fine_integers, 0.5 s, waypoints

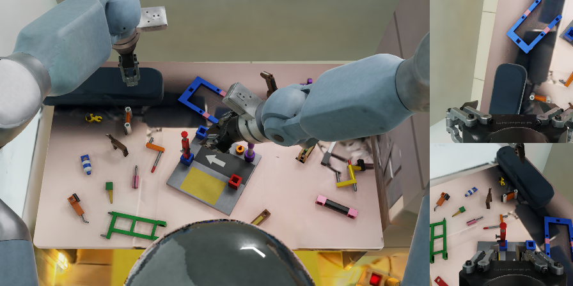R 518 -30 172, 32 47 -83, 82 -57 0, 28. L 714 114 196, 29 1 -96, -96 -5 -29, 104. Camera 5 8 1215, 43 -5 -90, -11 -99 0
51802,-2951,17154,-24461,-12836,-7526,2839,71362,11406,19612,-21090,20112,-3021,10360

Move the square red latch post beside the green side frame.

53425,773,13156,-23753,-12467,-8721,2792,71344,11409,19605,-21092,20110,-3023,10360
